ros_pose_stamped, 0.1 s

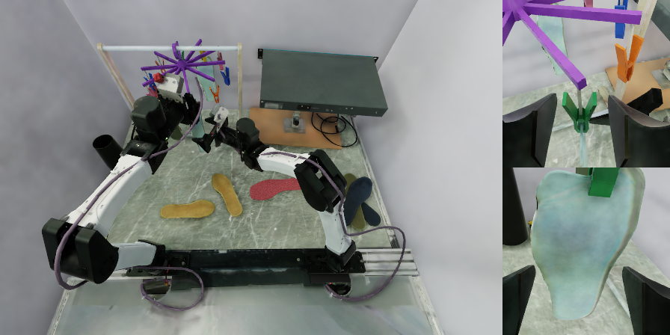R 421 164 229, 43 90 8, 89 -43 14, 86. L 431 176 350, 94 -34 -2, -34 -94 0, 50. Camera -123 6 856, 52 -3 -85, -2 -100 2
right_pose: {position: {x: 0.4210, y: 0.1637, z: 0.2289}, orientation: {x: -0.545, y: -0.403, z: -0.648, w: 0.348}}
right_gripper: {position: 0.0858}
left_pose: {position: {x: 0.4309, y: 0.1758, z: 0.3504}, orientation: {x: 0.705, y: -0.121, z: 0.689, w: 0.121}}
left_gripper: {position: 0.0501}

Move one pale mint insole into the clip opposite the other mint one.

right_pose: {position: {x: 0.4263, y: 0.1760, z: 0.2066}, orientation: {x: -0.555, y: -0.409, z: -0.637, w: 0.344}}
left_pose: {position: {x: 0.4309, y: 0.1758, z: 0.3503}, orientation: {x: 0.705, y: -0.120, z: 0.688, w: 0.122}}
